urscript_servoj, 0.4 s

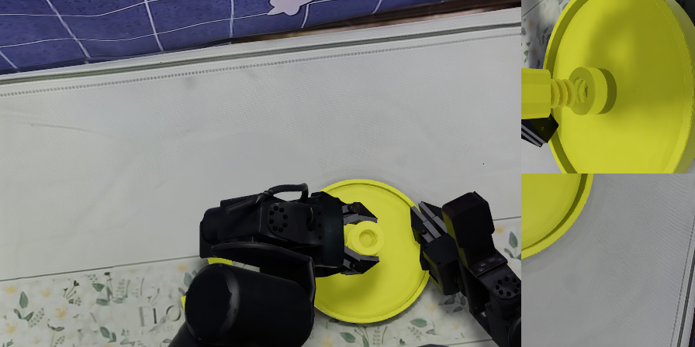R joints 43 -22 4 -134 -15 39 -4, 266 -204 30, 68 19 -71, 26 -97 0, 6. L joints -3 9 -47 -121 132 -44 83, 244 -106 115, -12 -68 -73, 98 -18 0, 41. Camera 154 40 1087, 20 -4 -98, -19 -98 0
servoj([0.7559, -0.3810, 0.0695, -2.3446, -0.2624, 0.6739, -0.0721]) # right
rq_move(241) # right
servoj([-0.0514, 0.1577, -0.8138, -2.1148, 2.3081, -0.7706, 1.4452]) # left
rq_move(157) # left

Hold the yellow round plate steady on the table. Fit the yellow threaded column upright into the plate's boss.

rq_move(255) # right
servoj([-0.0426, 0.1594, -0.8180, -2.1041, 2.3130, -0.7557, 1.4231]) # left
rq_move(255) # left
